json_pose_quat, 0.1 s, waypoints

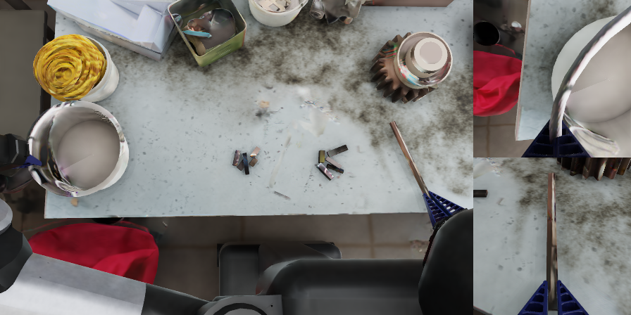R 172 -242 35, 78 34 -53, 40 -92 0, 10. L 240 579 87, 2 -30 -95, 20 -93 30, 2. Camera 154 206 841, 13 -3 -99, 0 -100 3
{"right": {"position": [0.172, -0.242, 0.035], "rotation": [0.098, -0.857, -0.179, -0.474], "gripper": 0.010}, "left": {"position": [0.240, 0.579, 0.087], "rotation": [0.153, 0.983, 0.104, -0.004], "gripper": 0.002}}

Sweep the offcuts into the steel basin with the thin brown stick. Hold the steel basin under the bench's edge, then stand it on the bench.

{"right": {"position": [0.172, -0.242, 0.037], "rotation": [0.099, -0.855, -0.179, -0.476], "gripper": 0.000}, "left": {"position": [0.240, 0.579, 0.090], "rotation": [0.155, 0.983, 0.102, -0.008], "gripper": 0.000}}
